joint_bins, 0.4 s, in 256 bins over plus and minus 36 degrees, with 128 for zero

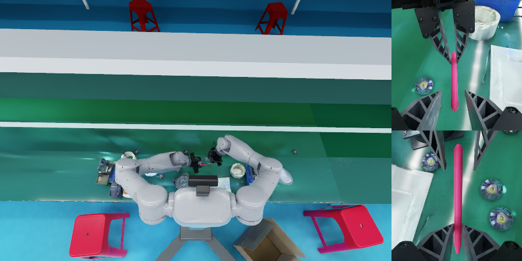R joints -37 -51 5 -80 5 17 63, 352 -97 93, -18 30 -94, 95 29 -9, 7. L joints 37 -47 10 -97 -47 16 -9, 334 -28 109, 17 -67 -72, -97 -25 0, 27. Camera -119 41 1436, 48 -2 -88, 0 -100 2

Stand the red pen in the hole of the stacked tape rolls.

128 128 128 128 128 128 128 0 130 122 128 134 128 127 129 81
